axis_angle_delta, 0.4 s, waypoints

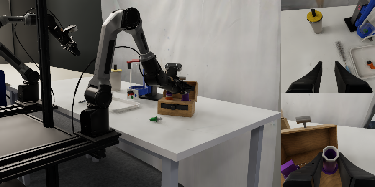R 442 -303 109, 93 12 -35, 14 -99 4, 28. L 245 278 248, 67 -4 -74, -9 -100 -3, 25. Camera -523 -1103 349, 65 73 -20, 75 -66 0

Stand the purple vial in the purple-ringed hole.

right position: -0.2 -0.1 -0.1; rotation: -0.64 0.64 0.43 0.2; gripper: 0.0
left position: 0.0 0.0 0.0; rotation: -0.31 0.39 -0.87 0.1; gripper: 2.6
